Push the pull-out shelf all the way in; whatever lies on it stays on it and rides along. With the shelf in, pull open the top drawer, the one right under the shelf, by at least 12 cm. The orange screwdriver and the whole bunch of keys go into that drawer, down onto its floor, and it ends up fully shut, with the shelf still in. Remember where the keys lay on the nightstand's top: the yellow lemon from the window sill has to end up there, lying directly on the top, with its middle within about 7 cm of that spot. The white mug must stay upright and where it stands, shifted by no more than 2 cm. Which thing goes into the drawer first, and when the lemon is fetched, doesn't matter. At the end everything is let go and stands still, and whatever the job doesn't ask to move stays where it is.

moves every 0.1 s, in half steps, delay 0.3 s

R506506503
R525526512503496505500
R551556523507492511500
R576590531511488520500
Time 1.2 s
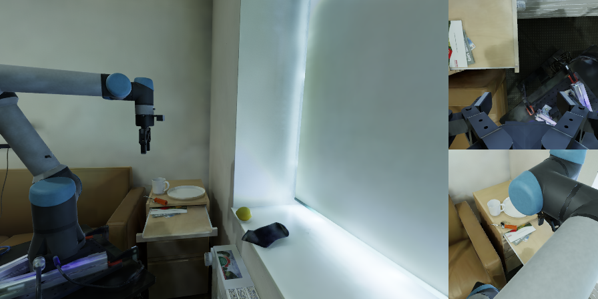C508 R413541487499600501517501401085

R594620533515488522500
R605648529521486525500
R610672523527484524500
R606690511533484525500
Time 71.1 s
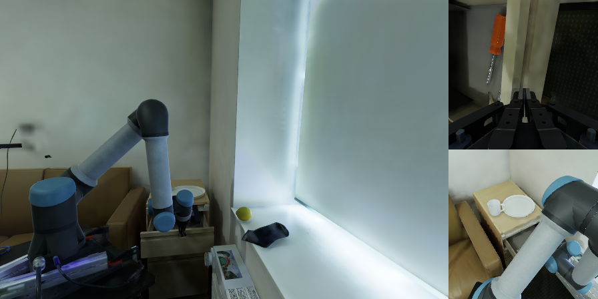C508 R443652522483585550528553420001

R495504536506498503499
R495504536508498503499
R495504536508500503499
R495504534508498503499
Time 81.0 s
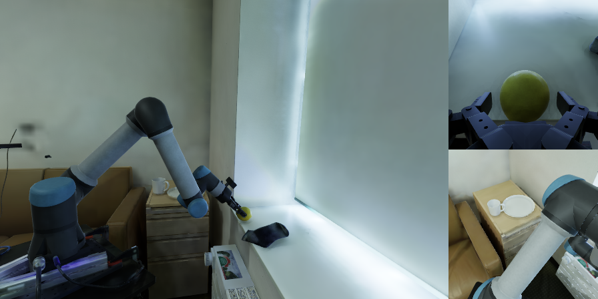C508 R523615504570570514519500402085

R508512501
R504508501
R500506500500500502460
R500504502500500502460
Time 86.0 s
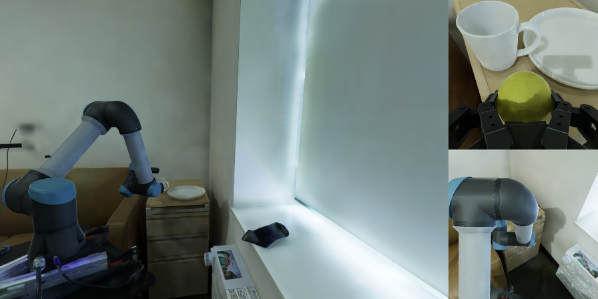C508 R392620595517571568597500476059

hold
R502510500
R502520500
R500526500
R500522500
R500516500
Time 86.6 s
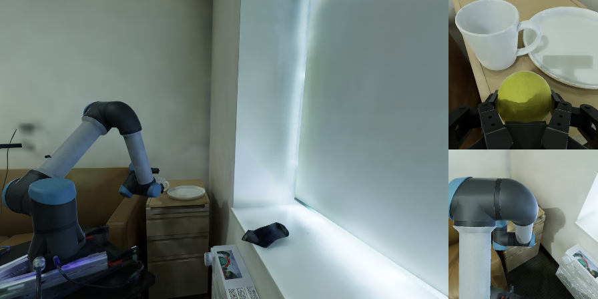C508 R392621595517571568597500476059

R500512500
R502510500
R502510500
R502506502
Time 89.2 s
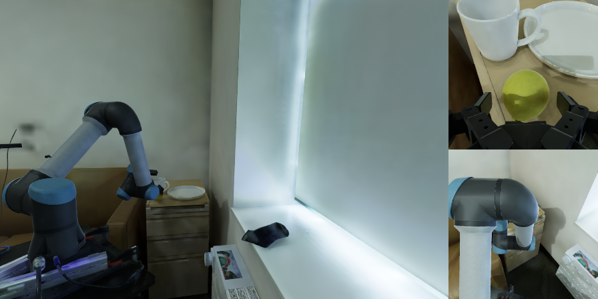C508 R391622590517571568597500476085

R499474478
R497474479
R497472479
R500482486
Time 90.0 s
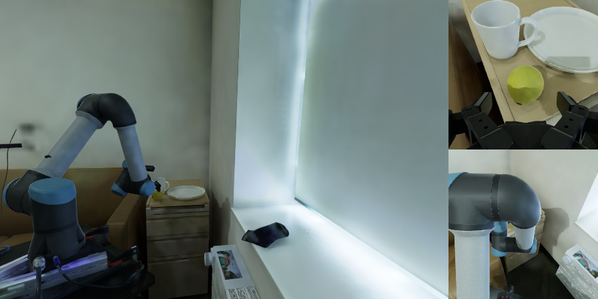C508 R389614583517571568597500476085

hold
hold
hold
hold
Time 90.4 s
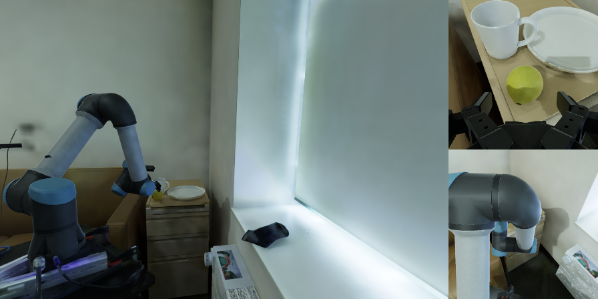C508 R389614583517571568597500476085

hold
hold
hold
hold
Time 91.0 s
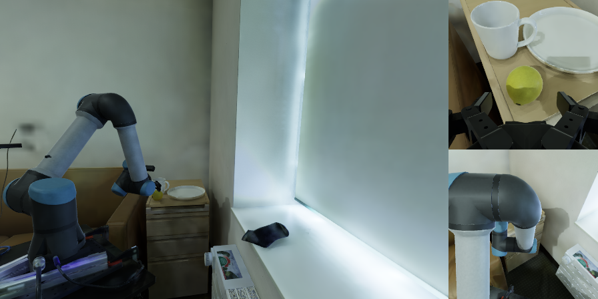C508 R390614583517571569597500476085

done
